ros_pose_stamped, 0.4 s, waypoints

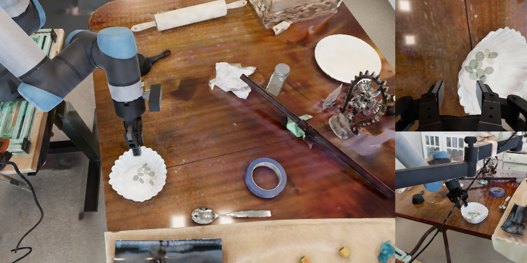R 438 -275 62, 0 -44 -90, 0 -90 44, 41. Camera 581 -595 738, 3 46 -89, 100 -6 0
pose: {position: {x: 0.4381, y: -0.2752, z: 0.0619}, orientation: {x: 0.974, y: 0.001, z: -0.002, w: 0.228}}
gripper: {position: 0.0405}

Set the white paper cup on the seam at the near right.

pose: {position: {x: 0.4387, y: -0.2696, z: 0.0915}, orientation: {x: 0.973, y: 0.000, z: 0.000, w: 0.231}}
gripper: {position: 0.0406}
